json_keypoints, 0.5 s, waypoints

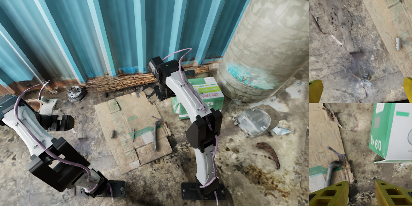R 389 -56 208, 25 -14 -96, 27 -94 21, 31. L 220 408 212, 37 -16 -91, 0 -98 17, 94. Camera -92 15 855, 57 -1 -82, 2 -100 3
{"right": {"points": [359.5, -38.6, 323.2, 382.5, -31.7, 202.9, 396.1, -79.7, 213.5]}, "left": {"points": [175.0, 428.0, 321.5, 219.4, 352.5, 221.8, 219.9, 464.3, 202.0]}}

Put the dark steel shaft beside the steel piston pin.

{"right": {"points": [439.7, -160.3, 317.1, 455.0, -168.4, 195.6, 480.3, -209.8, 212.4]}, "left": {"points": [175.0, 428.1, 321.5, 219.3, 352.0, 221.9, 219.9, 464.7, 201.8]}}
